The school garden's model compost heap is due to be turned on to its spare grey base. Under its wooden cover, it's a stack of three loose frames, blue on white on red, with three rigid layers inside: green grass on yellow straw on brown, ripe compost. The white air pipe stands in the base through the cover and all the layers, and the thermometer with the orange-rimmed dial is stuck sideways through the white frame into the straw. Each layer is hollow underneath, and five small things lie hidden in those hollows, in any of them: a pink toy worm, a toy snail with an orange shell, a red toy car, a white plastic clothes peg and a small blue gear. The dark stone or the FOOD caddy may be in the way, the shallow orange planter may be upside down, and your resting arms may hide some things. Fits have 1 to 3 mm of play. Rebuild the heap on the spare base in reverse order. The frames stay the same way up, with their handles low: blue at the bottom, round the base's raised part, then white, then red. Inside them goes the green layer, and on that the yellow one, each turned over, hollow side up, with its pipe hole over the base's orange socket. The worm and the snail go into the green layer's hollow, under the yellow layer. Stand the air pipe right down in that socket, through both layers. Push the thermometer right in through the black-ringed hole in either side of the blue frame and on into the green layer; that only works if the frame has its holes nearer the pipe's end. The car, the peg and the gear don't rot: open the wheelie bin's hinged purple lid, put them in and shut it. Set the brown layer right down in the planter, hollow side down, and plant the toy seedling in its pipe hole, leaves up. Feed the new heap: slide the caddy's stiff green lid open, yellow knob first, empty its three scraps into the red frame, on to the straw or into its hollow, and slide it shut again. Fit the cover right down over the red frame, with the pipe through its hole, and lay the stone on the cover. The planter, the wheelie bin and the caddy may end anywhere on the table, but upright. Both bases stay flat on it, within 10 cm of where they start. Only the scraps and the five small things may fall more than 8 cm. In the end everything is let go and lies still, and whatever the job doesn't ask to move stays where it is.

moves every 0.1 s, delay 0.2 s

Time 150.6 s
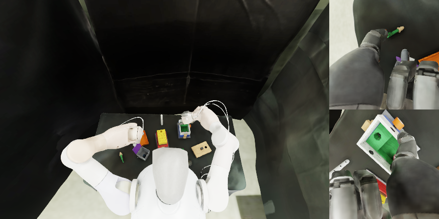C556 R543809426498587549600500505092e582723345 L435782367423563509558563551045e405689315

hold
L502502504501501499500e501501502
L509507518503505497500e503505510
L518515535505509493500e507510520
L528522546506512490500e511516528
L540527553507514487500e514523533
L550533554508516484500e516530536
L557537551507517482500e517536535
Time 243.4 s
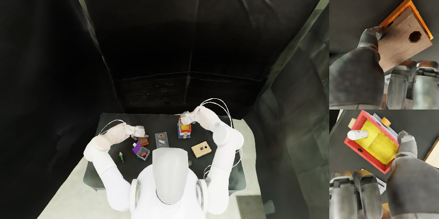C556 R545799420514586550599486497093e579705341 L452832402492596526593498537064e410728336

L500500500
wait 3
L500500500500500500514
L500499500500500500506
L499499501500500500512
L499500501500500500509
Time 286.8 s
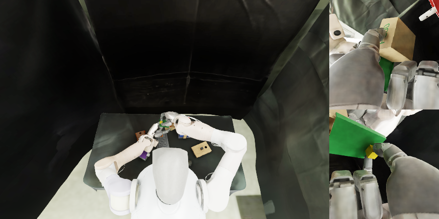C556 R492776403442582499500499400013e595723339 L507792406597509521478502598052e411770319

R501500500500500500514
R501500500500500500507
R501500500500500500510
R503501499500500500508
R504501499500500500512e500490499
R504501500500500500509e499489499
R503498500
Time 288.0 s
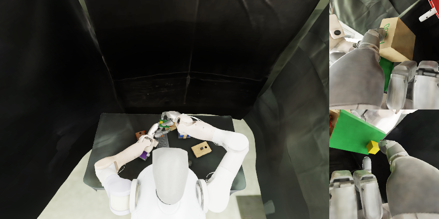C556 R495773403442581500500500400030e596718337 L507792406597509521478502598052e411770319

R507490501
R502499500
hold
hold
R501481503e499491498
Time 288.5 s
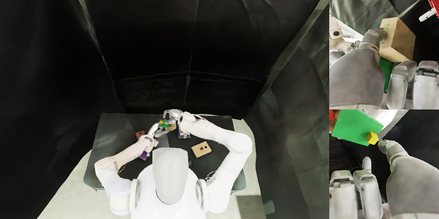C556 R498769404442581500500500400030e598712334 L507792406597509521478502598052e411770319

R501436506499501499500e499472491
R499403502501501500500e498460485
R499420495e499468486
R500466496e500487493
R500495499
hold
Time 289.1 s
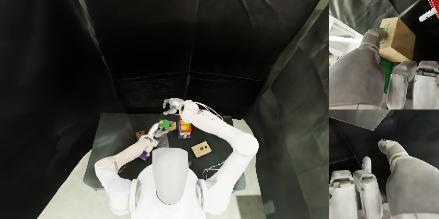C556 R498736404442581501499500400030e597702330 L507792406597509521478502598052e412770319

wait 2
L501500502501501501490e502500502
L505500507503502502490e507502506
L509501514506503503490e515504511
L514503519508505505490e522505515
L517504521509506506490e527504517
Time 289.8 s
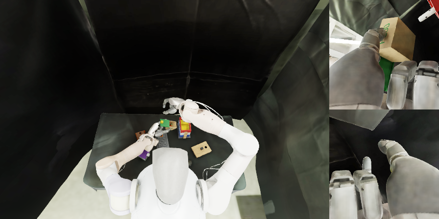C556 R498736404442581501499500400030e597701330 L509793409598511519481497598052e416771322

L519505520509507507490e531503518
L520508518507508508490e533502518
L520509516505508507490e533500517
L520509512504507506490e532498515
L518508507503506506490e527498511
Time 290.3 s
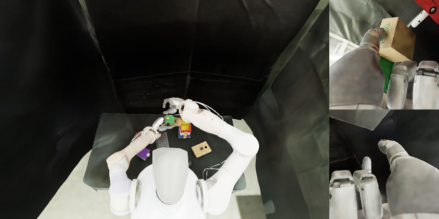C556 R498736404442581501499500400030e597701330 L519797419597522508496481598052e430772329

L513508505502505505490e521498508
L508504502501503502490e513498505
L504501500e504499502
hold
hold
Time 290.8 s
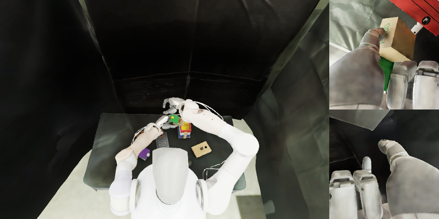C556 R498736404442581501499500400030e597701330 L525800421596528502504478597052e440771333

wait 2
L500498500503500508490
L501496500506500515490
L500495501508500516490
L500497500508500516490
L500498500508500517490
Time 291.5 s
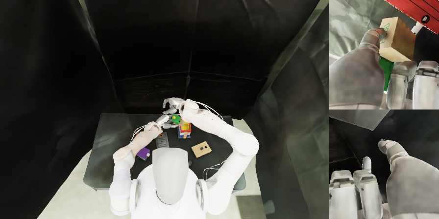C556 R498736404442581501499500400030e597701330 L526799420590543504509471595052e435768335

L501498500508500517490
L502497499508500515490
L502496499508500514490
L503496499507500514490
L503496500506500513490
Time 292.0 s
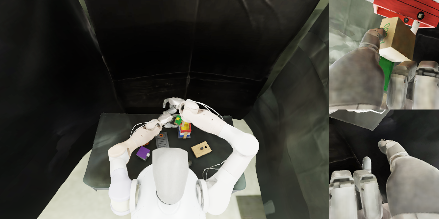C556 R498736404442581501499500400030e597701330 L527798419574566513520460589052e430761337

L502496500506500512490
L503496499506499511490
L503496498506499511490
L503496498505500512490
L503497499505500512490
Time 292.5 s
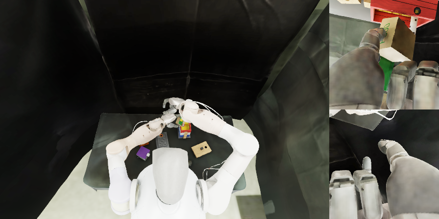C556 R498736404442581501499500400030e597701330 L529796418558579522529455584052e428754340

L504497499506500511490
L505497498506500511490
L505496498506500511490
L505497498506500511490
L505497498506500511490
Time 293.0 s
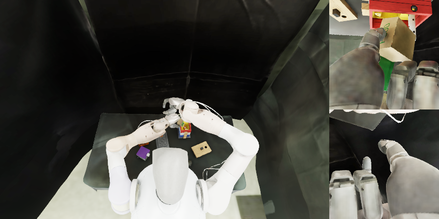C556 R498736404442581501499500400030e597701330 L532794417540586531539453579052e429748343

L503498499503500507490
L503498499503500506490
L503499499504500508490
L504498499504500507490
L503499499504500506490
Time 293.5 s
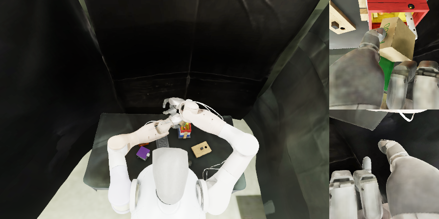C556 R498736404442581501499500400030e597701330 L534794416526588538547453575052e432744345

L503499499503500507490
L503499499503500507490
L503499499503500504490
L502499499503500505490
L503499499503500507490
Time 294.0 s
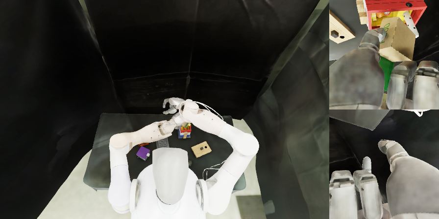C556 R498736404442581501499500400030e597701330 L535793415517588544552454572052e435741346

L504499499504500507490
L502500499503500505490
L502500499503500505490
L503499499504499506490e506502501
L504499498504500506490e507503501
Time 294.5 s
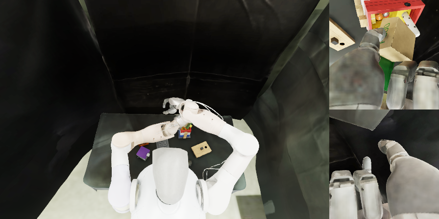C556 R498736404442581501499500400030e597701330 L537793415507587549558456569052e438740347

L503500499502500505490
hold
hold
hold
hold
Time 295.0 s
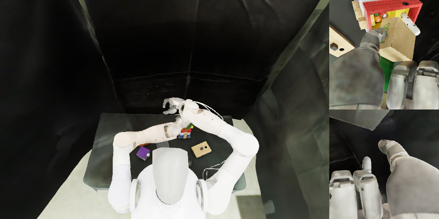C556 R498736404442581501499500400030e597701330 L538793414502585552560458567052e440739347

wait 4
L500489500e498497500
L500467500e495491500
L500462500e494489500
L500480501e497494500
L500497500
hold
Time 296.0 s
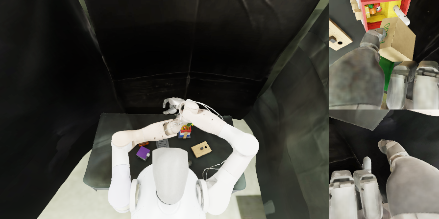C556 R498736404442581501499500400030e597701330 L538782414501585552560457568052e439737347

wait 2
L501504497497501498490e499503499
L503512490491501493490e495509498
L506521482483502487490e491518495
L508525474477502480490e487526492
L508524470473501473490e483532487
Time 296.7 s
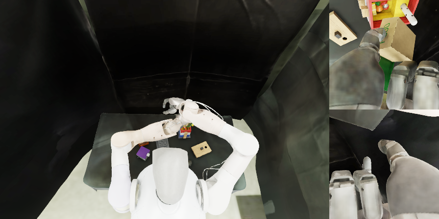C556 R498736404442581501499500400031e597701330 L539787410511591539558462572052e436742346

L506518470471500468490e481536483
L501509475471498464490e480538478
L492501484473495462490e479537474
L481495494477490461490e479535470
L469494504480486463490e479532468
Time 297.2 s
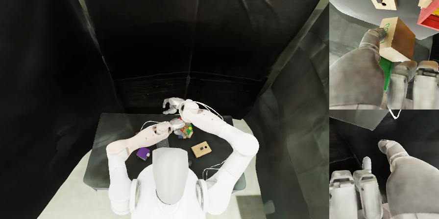C556 R498736404442581501499500400031e597701330 L541793395566575491537478590052e427759336

L458496512484484466490e481528467
L451499516488482470490e483523468
L449503515491481476490e485517470
L451506513493483481490e487513474
L461506510495487487490e491509481
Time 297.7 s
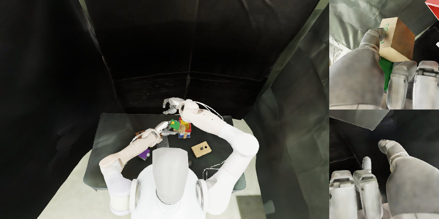C556 R498736404442581501499500400031e597701330 L518790403598521503498495600052e417772322

L477504505498492494490e495504489
L491501501499497498490e498501496
L498501500
hold
hold
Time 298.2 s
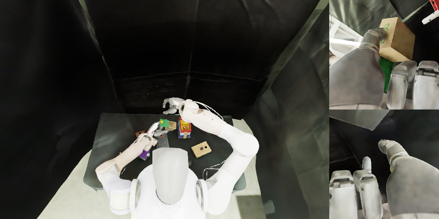C556 R498736404442581501499500400031e597703331 L507791406598510515485501599052e413776315

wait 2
R499522503e499509505
R496570506e497528515
R493603500498499500500e495542520
R493583492e495534515
R497536494e498515506
R499505499
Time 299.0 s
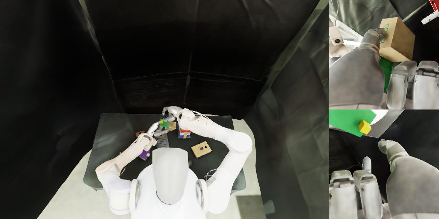C556 R496770404442582499500499400031e596712335 L507792406598510515485502599052e413776315

hold
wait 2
R499502500500500500507
R497504500500500500507
R497505500
R497504500
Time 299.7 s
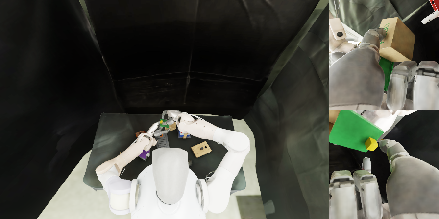C556 R495772404442581499500499400036e595715337 L507792406598510515485502599052e413776315

R497503500
R498503500e495493501
R498503500e495492501
R497502500
R498503500
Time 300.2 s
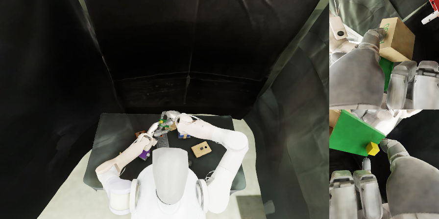C556 R494774404442581499500499400037e594715338 L507792406598510515485502599052e413776315

R498502500
R498502500
R498503500
R498503500e495495501
R498503500e495494501
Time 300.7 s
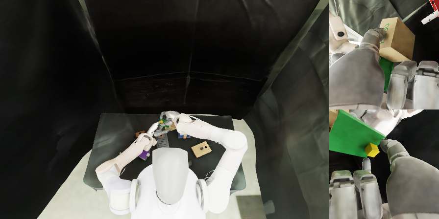C556 R493775404442581499500499400037e592714338 L507792406598510515485502599052e413776315

R497502500
R498502500
R499501500500500501462
R500501500500500501462
R500500500500499500489
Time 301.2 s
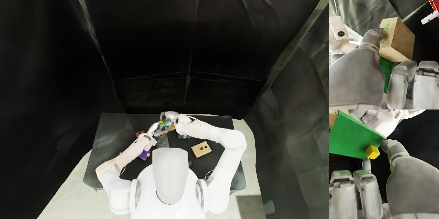C556 R492776404442581499500499400014e591714339 L507792406598510515485502599052e413776315

R500500500500499500489
R500500500500500500489
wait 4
R501501500 L499499500
R503501500 L497498500
R504502500 L496498500
R504502500 L496499500
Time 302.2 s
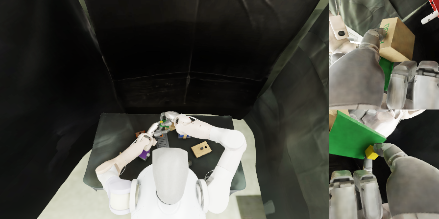C556 R493776404441581499500499400014e591714339 L507792406598510515485502599052e413776315

R504501500 L497499500
R504501500 L497498500
R504502500 L496498501
R504502500e500495499 L496498501
R504502500e499494499 L496498500
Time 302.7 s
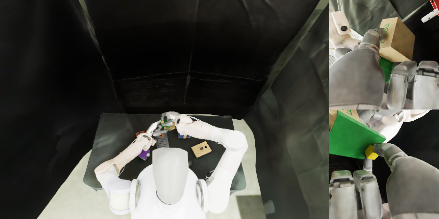C556 R495777404441581499500499400014e592714338 L505791406598510515485502599052e412775314

R503501500 L496498500
R503501500 L496498500
R503502500 L496498500
R504502500 L496498500
R504502500 L496498500
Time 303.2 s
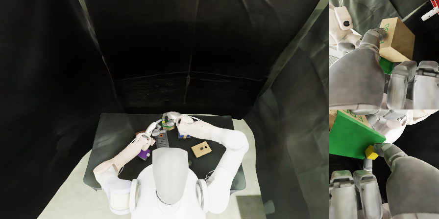C556 R496778404441581499501499400014e593713338 L503790406598510515485502599052e411774314

R504502500 L496498501
R504502500 L496498501
R504502500 L496498500
R504502499 L496498500
R504502499 L496498500
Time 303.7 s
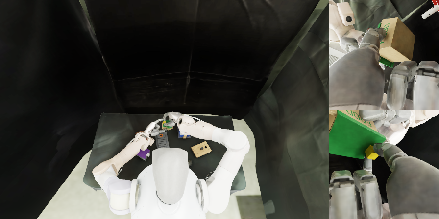C556 R498778404441581499500499400014e594713337 L501790406598510515485502599052e409774313

R503502500 L496498501
R502501500 L497499501
hold
hold
hold
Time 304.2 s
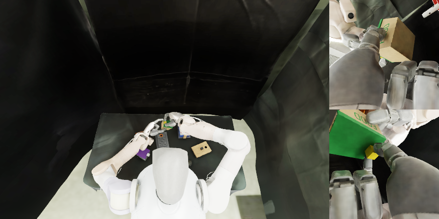C556 R499778404441581499501499400014e595713337 L500789406598510514486502599052e409773313

hold
L499500500500500500514
L500500500500500500506
L500500500500500500512
L500501500500500500508
L501502500500500500512
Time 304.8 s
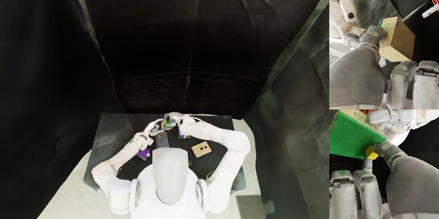C556 R500779404442581499500499400014e595713337 L500789406598510514486502599057e409773313

L502502499500500500509
L498501499500500500505
L494501499
L493500500
L493500500
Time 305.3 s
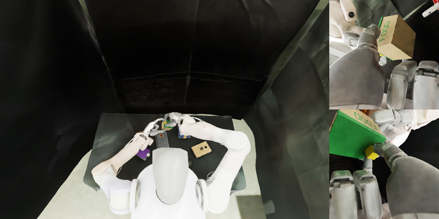C556 R500779404442581499500499400014e595713337 L499789406598510515485501599068e408773313

L494500499
L494501499
L497501500
L497501500
L496500500
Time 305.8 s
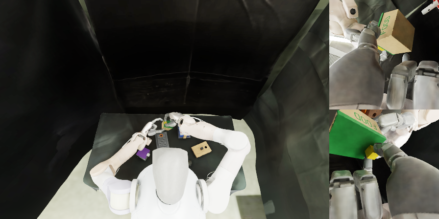C556 R500779404442581499500499400014e595713337 L496789406598510514485501599068e407772311

L496500500e500504495
L496501499e501504495
L497502499
L496501500
L496500499
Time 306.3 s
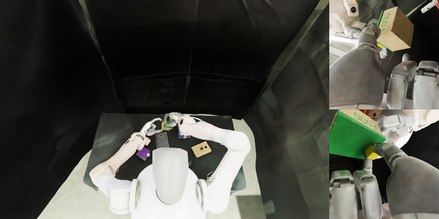C556 R500779404442581499500499400014e595713337 L494789406598510515485501599068e406773310

L496501499
L496501500
L496501500
L497500500
L497500500
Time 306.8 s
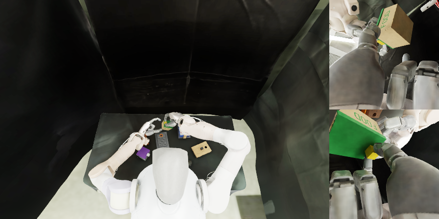C556 R500779404442581499500499400014e595713337 L492789406598510514485501599068e405772310

L498501499
hold
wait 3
R500502499501499500490e501501500
R502506497502496499490e503505500
R504513493503493498490e506509499
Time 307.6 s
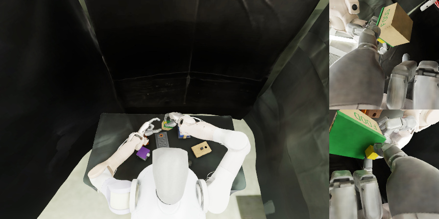C556 R499779404441581499501500400014e595714336 L491789406598510514485501599068e405772309

R506519489504490497490e508513499
R509525485505486496490e510517498
R512531481506484495490e511519496
R515535477506483494490e512520495
R518538473505482492490e513521494
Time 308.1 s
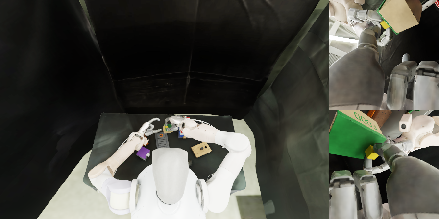C556 R504790397448585494524508403014e599721335 L491789406598510514485501599068e405772309

R521541470504482491490e512521492
R523542468503481491490e512520491
R525541468502482491490e511518491
R526538469501484492490e511516491
R525533472500486492490e509514491
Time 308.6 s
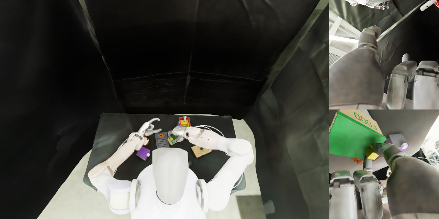C556 R515812380467593486557508418014e605731331 L491789406598510514485501599068e405772309

R522528476500489493490e508511492
R517521482500492495490e506508494
R510512489500495497490e503504496
R504504496e501502499
hold
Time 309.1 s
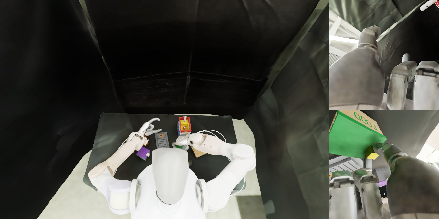C556 R525825368480596481572501431014e609737327 L491789406598510514485501599068e405772309

hold
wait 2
R500502499
R500504499
R500504500
R500503501
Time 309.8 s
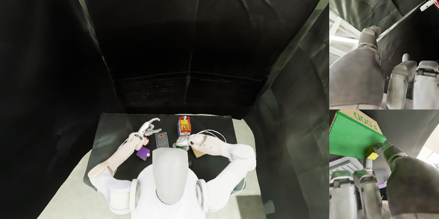C556 R526826368480596480572501431014e609737327 L491789406598510514485501599068e405772309

R499503500
R499503500
R500504500
R500503500500501499490
R500500500500500500490
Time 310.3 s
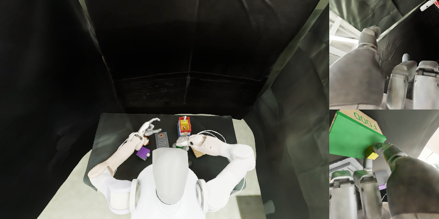C556 R525828368480596481572501431014e609738327 L491789406598510514485501599068e405772309

R500500500
hold
hold
hold
R500500500500500500514
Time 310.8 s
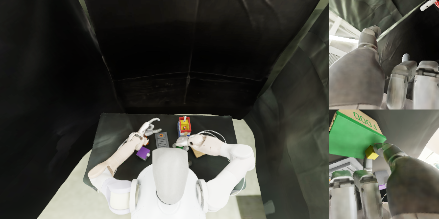C556 R525828368480596481572501431014e609738328 L491789406598510514485501599068e405772309

R501499500500500500507
R502499501500500500512
R502499502500500500507
R502499502500500500512
R502498502500500500509
R501496501500501500505
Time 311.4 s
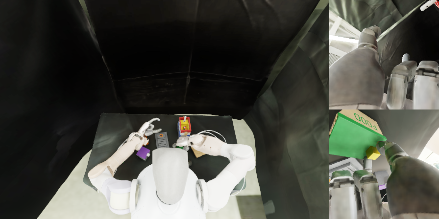C556 R526827368480596480573501431027e609738327 L491789406598510514485501599068e405772309

R500494501
R500492501
R500490501
R500485501
R500481501
